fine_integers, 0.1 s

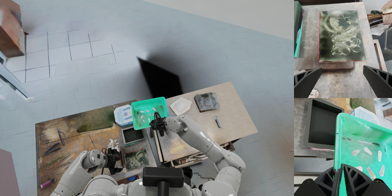R 431 23 107, 24 57 -78, 84 28 46, 2. L 197 205 57, 13 -48 -87, -96 -27 0, 79. Camera -2 55 1241, 48 1 -88, 5 -100 2
43110,2288,10717,-15343,-24182,-9797,212,19716,20538,5674,22075,-16668,5875,7920

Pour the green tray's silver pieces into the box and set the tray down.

43040,2633,10593,-14850,-24734,-9386,0,19731,20545,5645,22078,-16669,5870,7814
